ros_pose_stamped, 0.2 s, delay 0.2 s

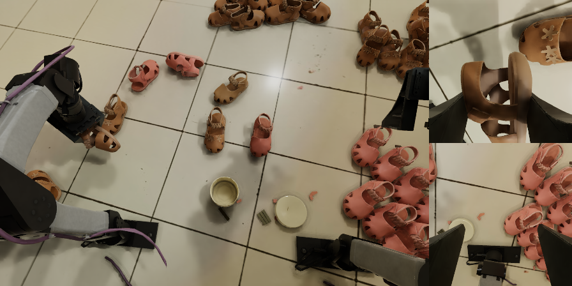R 273 -345 304, 47 3 -88, 2 -100 -2, 86. L 276 436 114, 2 43 -90, 86 -48 -20, 59. Camera 57 0 707, 34 8 -94, 9 -99 -5
right_pose: {position: {x: 0.2732, y: -0.3452, z: 0.3037}, orientation: {x: -0.970, y: -0.007, z: -0.243, w: 0.013}}
right_gripper: {position: 0.0857}
left_pose: {position: {x: 0.2759, y: 0.4364, z: 0.1136}, orientation: {x: -0.851, y: -0.477, z: -0.116, w: 0.185}}
left_gripper: {position: 0.0588}

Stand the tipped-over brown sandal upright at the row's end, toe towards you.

right_pose: {position: {x: 0.2729, y: -0.3452, z: 0.3036}, orientation: {x: -0.970, y: -0.006, z: -0.242, w: 0.014}}
right_gripper: {position: 0.0866}
left_pose: {position: {x: 0.3068, y: 0.4042, z: 0.1302}, orientation: {x: -0.901, y: -0.317, z: -0.119, w: 0.270}}
left_gripper: {position: 0.0516}
